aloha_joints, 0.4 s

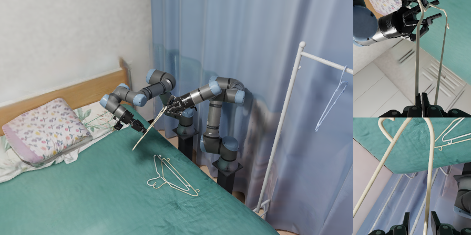R joints -69 -116 -53 -119 145 38, 549 52 455, -46 70 -55, -58 -70 -41, 30. L joints -51 -65 -93 -73 32 -186, 502 190 663, 79 -45 -42, 2 70 -71, 5. Camera 1254 1326 1598, -48 -65 -58, -81 59 0
[-0.891, -1.142, -1.617, -1.271, 0.566, -3.242, 0.06, -1.202, -2.028, -0.928, -2.075, 2.528, 0.672, 0.35]

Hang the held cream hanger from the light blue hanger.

[-0.891, -1.142, -1.617, -1.271, 0.566, -3.242, 0.00, -1.231, -2.070, -0.821, -2.178, 2.518, 0.625, 0.34]
